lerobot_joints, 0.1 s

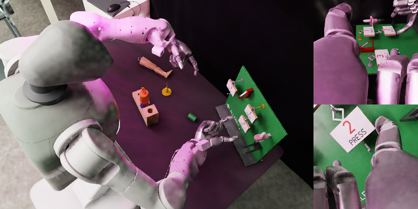R joints 35 -48 24 69 113 36 -27, 544 -368 154, 67 -49 56, -61 -80 3, 83, tips -61 -50 201, -59 -148 199, -26 -78 97, -6 -81 91, 13 -87 80. L joints 83 -16 0 47 -16 37 -16, 530 -76 264, -56 -81 -18, 63 -27 -73, 84, tips -61 52 195, -65 151 194, -28 80 95, -8 83 91, 11 89 81. Camera -20 -527 1156, 33 39 -86, 77 -64 0
{"right_j1.pos": 35.2, "right_j2.pos": -47.7, "right_j3.pos": 24.4, "right_j4.pos": 68.6, "right_j5.pos": 112.6, "right_j6.pos": 35.7, "right_j7.pos": -27.4, "right_grip.pos": 88, "right_thumb_x.pos": -60.7, "right_thumb_y.pos": -49.6, "right_thumb_z.pos": 200.6, "right_index_x.pos": -58.6, "right_index_y.pos": -148.4, "right_index_z.pos": 199.4, "right_middle_x.pos": -26.1, "right_middle_y.pos": -78.3, "right_middle_z.pos": 96.7, "right_ring_x.pos": -6.4, "right_ring_y.pos": -81.0, "right_ring_z.pos": 91.1, "right_little_x.pos": 12.7, "right_little_y.pos": -87.3, "right_little_z.pos": 80.0, "left_j1.pos": 83.4, "left_j2.pos": -15.6, "left_j3.pos": -0.1, "left_j4.pos": 46.9, "left_j5.pos": -16.4, "left_j6.pos": 36.7, "left_j7.pos": -15.6, "left_grip.pos": 88, "left_thumb_x.pos": -61.0, "left_thumb_y.pos": 51.6, "left_thumb_z.pos": 194.6, "left_index_x.pos": -64.7, "left_index_y.pos": 151.4, "left_index_z.pos": 194.3, "left_middle_x.pos": -27.8, "left_middle_y.pos": 80.3, "left_middle_z.pos": 94.8, "left_ring_x.pos": -8.5, "left_ring_y.pos": 82.7, "left_ring_z.pos": 90.6, "left_little_x.pos": 10.6, "left_little_y.pos": 88.9, "left_little_z.pos": 80.5}

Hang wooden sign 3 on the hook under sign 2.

{"right_j1.pos": 32.2, "right_j2.pos": -48.1, "right_j3.pos": 27.8, "right_j4.pos": 71.1, "right_j5.pos": 109.4, "right_j6.pos": 35.7, "right_j7.pos": -25.5, "right_grip.pos": 91, "right_thumb_x.pos": -60.7, "right_thumb_y.pos": -49.6, "right_thumb_z.pos": 200.6, "right_index_x.pos": -58.6, "right_index_y.pos": -148.4, "right_index_z.pos": 199.4, "right_middle_x.pos": -26.1, "right_middle_y.pos": -78.3, "right_middle_z.pos": 96.7, "right_ring_x.pos": -6.4, "right_ring_y.pos": -81.0, "right_ring_z.pos": 91.1, "right_little_x.pos": 12.7, "right_little_y.pos": -87.3, "right_little_z.pos": 80.0, "left_j1.pos": 83.4, "left_j2.pos": -15.6, "left_j3.pos": -0.1, "left_j4.pos": 46.9, "left_j5.pos": -16.4, "left_j6.pos": 36.7, "left_j7.pos": -15.6, "left_grip.pos": 90, "left_thumb_x.pos": -61.0, "left_thumb_y.pos": 52.0, "left_thumb_z.pos": 194.7, "left_index_x.pos": -64.4, "left_index_y.pos": 150.8, "left_index_z.pos": 194.5, "left_middle_x.pos": -27.8, "left_middle_y.pos": 80.3, "left_middle_z.pos": 94.8, "left_ring_x.pos": -8.5, "left_ring_y.pos": 82.7, "left_ring_z.pos": 90.6, "left_little_x.pos": 10.6, "left_little_y.pos": 89.0, "left_little_z.pos": 80.5}
